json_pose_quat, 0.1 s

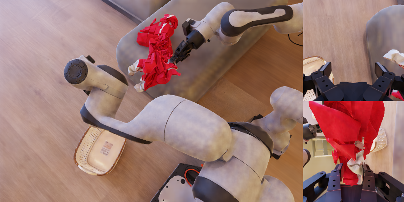R 551 -82 481, 16 91 -39, -4 -39 -92, 33. L 713 207 469, 28 -30 -91, -17 -95 26, 85. Camera 284 387 1200, 27 -31 -91, -76 -65 0
{"right": {"position": [0.551, -0.082, 0.481], "rotation": [0.551, -0.830, 0.063, -0.055], "gripper": 0.033}, "left": {"position": [0.713, 0.207, 0.469], "rotation": [0.142, 0.976, -0.065, 0.151], "gripper": 0.085}}

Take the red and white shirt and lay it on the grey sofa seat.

{"right": {"position": [0.554, -0.123, 0.483], "rotation": [0.529, -0.845, 0.052, -0.060], "gripper": 0.000}}
